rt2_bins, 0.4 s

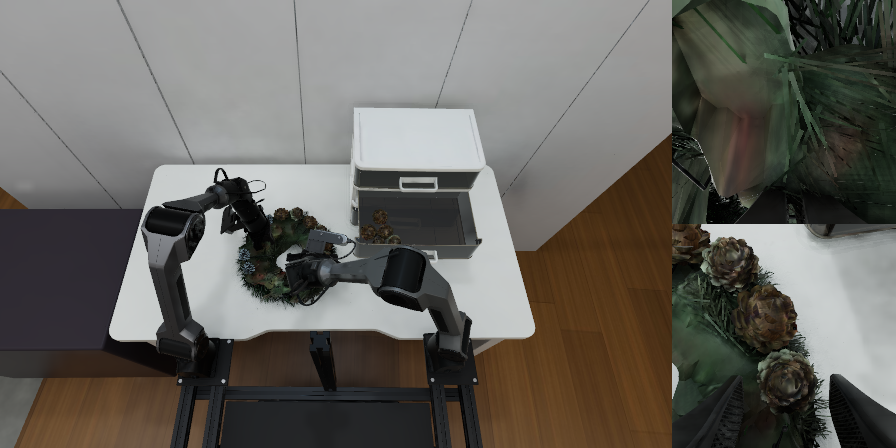R 242 -8 94, 54 -22 -81, -27 -96 8, 47. L 318 153 51, -22 -33 -92, 96 10 -27, 1. Camera -184 -22 1040, 49 -2 -87, -2 -100 1

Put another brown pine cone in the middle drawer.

0 128 128 128 128 129 128 255 128 128 128 128 128 128 247
